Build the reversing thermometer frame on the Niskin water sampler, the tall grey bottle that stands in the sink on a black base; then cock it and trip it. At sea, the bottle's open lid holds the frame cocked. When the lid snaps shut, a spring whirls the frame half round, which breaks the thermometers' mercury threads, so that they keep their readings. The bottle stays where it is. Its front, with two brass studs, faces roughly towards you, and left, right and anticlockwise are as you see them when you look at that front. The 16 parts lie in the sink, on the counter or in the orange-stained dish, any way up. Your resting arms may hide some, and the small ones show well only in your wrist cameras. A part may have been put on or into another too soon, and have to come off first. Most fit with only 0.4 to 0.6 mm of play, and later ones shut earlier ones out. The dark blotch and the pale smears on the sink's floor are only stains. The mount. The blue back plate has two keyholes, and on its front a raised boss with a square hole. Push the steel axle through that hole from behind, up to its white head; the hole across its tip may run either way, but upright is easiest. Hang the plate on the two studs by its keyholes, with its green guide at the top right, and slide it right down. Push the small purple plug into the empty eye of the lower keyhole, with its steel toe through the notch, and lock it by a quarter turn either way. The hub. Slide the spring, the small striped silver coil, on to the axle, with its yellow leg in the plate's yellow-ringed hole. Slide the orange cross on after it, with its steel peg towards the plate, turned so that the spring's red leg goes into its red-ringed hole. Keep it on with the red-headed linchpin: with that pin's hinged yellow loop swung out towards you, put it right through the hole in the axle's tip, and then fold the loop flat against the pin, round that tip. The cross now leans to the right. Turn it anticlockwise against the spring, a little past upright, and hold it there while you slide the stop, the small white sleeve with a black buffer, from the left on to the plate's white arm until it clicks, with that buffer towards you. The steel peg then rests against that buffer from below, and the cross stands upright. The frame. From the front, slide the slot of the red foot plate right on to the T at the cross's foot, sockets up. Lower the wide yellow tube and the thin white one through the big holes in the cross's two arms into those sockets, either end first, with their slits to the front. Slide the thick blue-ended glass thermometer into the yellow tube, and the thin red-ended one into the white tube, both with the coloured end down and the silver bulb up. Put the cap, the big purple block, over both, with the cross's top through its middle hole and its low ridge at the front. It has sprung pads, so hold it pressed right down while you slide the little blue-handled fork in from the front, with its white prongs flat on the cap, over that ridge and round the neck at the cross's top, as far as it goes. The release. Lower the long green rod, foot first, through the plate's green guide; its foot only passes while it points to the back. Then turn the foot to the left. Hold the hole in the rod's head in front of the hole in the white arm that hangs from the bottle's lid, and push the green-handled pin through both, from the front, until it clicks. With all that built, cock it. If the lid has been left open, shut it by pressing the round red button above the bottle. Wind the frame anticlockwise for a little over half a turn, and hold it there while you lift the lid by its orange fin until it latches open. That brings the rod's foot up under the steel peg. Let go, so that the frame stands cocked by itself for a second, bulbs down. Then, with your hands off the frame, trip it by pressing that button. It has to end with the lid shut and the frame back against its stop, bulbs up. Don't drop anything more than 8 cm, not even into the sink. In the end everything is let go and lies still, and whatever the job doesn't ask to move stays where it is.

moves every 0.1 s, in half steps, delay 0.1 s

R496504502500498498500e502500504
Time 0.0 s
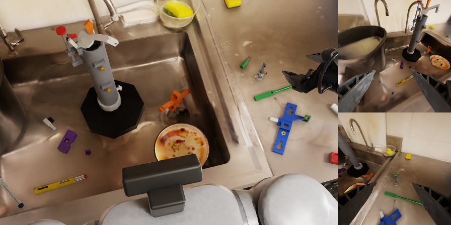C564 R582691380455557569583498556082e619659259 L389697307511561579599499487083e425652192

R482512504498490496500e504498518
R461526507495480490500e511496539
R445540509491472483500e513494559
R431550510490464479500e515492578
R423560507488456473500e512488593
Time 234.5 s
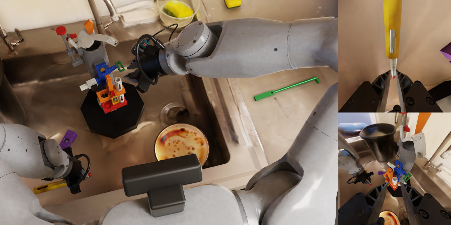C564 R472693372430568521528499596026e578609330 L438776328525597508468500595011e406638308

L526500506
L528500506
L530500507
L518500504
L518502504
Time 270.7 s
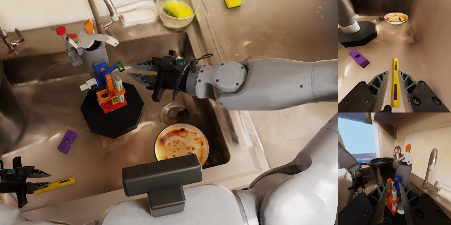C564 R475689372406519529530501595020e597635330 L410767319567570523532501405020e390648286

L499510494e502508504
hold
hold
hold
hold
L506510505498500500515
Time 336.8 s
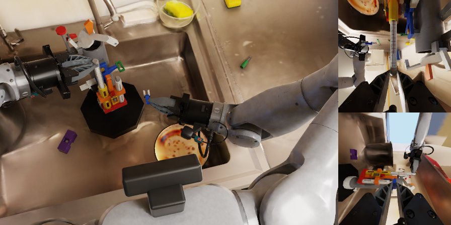C564 R487700355403497525502400498007e591635335 L457675369585528545454497589015e384644264

L498508502
L500508502
L500508500
L500506500
L498506502
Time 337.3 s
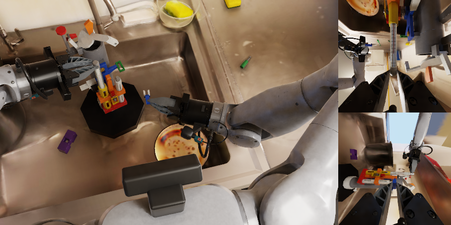C564 R487700355403497525502400498007e591635335 L457676369585528545454497589015e384644264

L498506502
L500508500
L500508500
L500508500
L500506500
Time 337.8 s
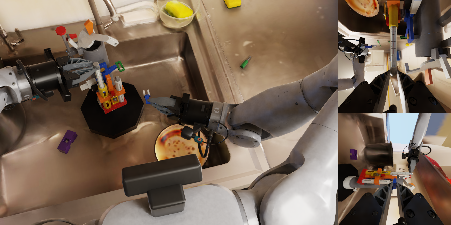C564 R487700355403497525502400498007e591635335 L457678369585528545454497589015e384644264

L500506502
L500506502
L498508502
L498508502
L500508500
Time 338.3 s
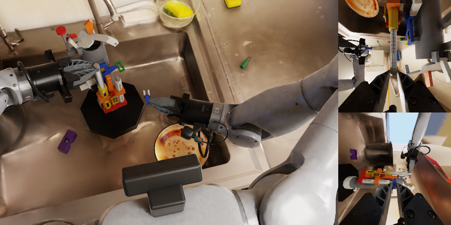C564 R487700355403497525502400498007e591635335 L457680369585528545454497589015e384644265

L500506500
L500506500
L500508502
L500508502
L498508502
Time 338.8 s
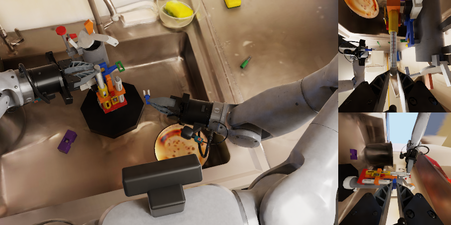C564 R487700355403497525502400498007e591635335 L457681369585528545454497589015e384645265

L498508500
L500506500
L500506502
L500506502
L500508502
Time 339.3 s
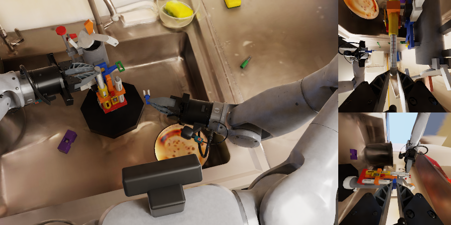C564 R487700355403497525502400498007e591635335 L457683369585528545454497589015e384645265

L498508500
L498508500
L498506502
L498506502
L500508500
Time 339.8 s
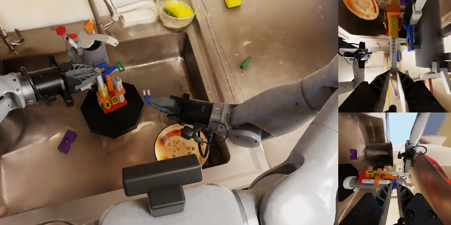C564 R487700355403497525502400498007e591635335 L457684369585528545454497589015e384645266

L500508500
L500508502
L500510502
L498508500
L498506500
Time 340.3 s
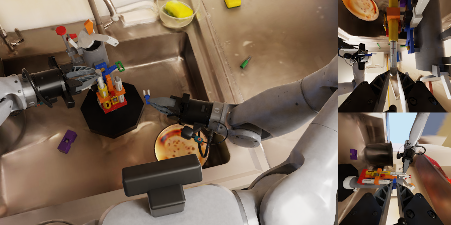C564 R487700355403497525502400498007e591635335 L457686369585528545454497589015e384645266

L498506502
L498508502
L500508500
L500508500
L500508500
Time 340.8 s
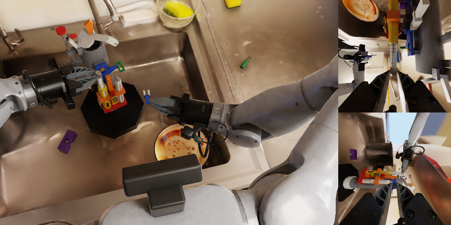C564 R487700355403497525502400498007e591635335 L457688369585528545454497588015e384646267

L500508502
L500508502
L498508500
L498508500
L498508502
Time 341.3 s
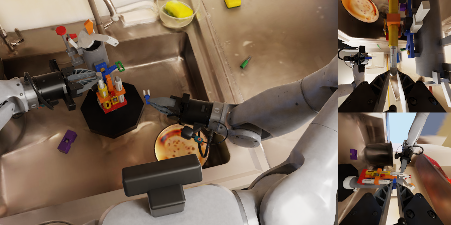C564 R487700355403497525502400498007e591635335 L457689369585528545454497589015e384646267

L500508502
L500508500
L500508500
L498508502
L498508502
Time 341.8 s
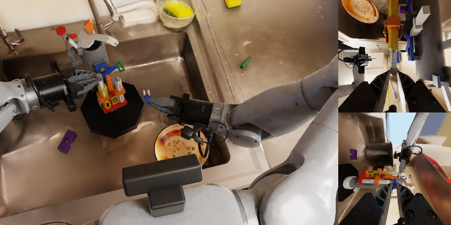C564 R487700355403497525502400498007e591635335 L457691369585528545453497588015e384646268

L500508500
L500506500
L500506500
L500508500
L498510502
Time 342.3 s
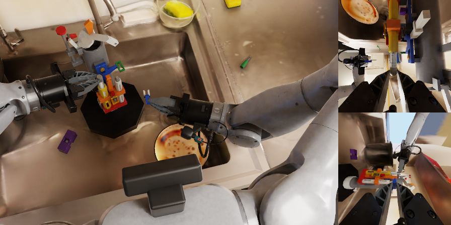C564 R487700355403497525502400498007e591635335 L457693369585528545453497588015e385647268

L498510502
L500508500
L500506500
L500506500
L498508500
